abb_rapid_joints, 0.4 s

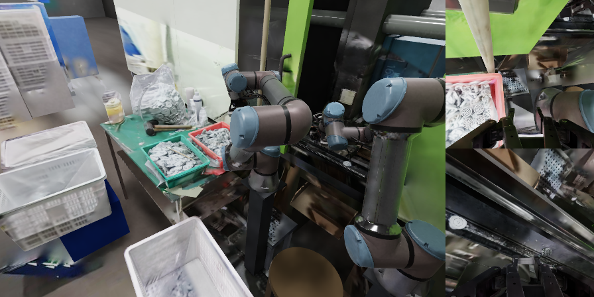R joints 139 -69 113 -166 -98 13, 360 250 131, 45 30 -84, -55 83 0, 29. L joints 148 -132 132 -82 -107 -112, 41 479 224, 17 -27 -95, -16 -96 24, 38. Camera -730 -274 823, 52 65 -56, 78 -63 0
T_ROB_R: MoveAbsJ [138.7,-69.3,113.4,-165.6,-97.6,13.4], vmax, fine, tool0;
T_ROB_R: g_MoveTo 28.7;
T_ROB_L: MoveAbsJ [148.1,-132.5,132.3,-81.8,-106.9,-112.2], vmax, fine, tool0;
T_ROB_L: g_MoveTo 38.3;

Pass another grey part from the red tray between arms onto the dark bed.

T_ROB_R: MoveAbsJ [138.7,-69.3,113.4,-165.7,-97.6,13.4], vmax, fine, tool0;
T_ROB_R: g_MoveTo 17.7;
T_ROB_L: MoveAbsJ [143.0,-122.5,146.8,-112.9,-88.7,-97.4], vmax, fine, tool0;
T_ROB_L: g_MoveTo 37.8;
